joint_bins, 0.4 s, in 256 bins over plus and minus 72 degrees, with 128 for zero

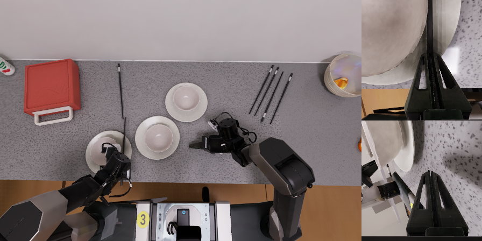R joints 28 121 -40 -37 45 51, 284 -40 31, 4 85 -52, -9 -52 -85, 0. L joints -35 88 -23 3 14 -31, 201 237 37, 35 -1 -94, -1 -100 1, 6. Camera 151 11 843, 28 0 -96, 1 -100 1

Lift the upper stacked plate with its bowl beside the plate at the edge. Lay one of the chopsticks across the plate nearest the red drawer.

128 128 128 128 128 128 78 128 128 129 127 128 128 56
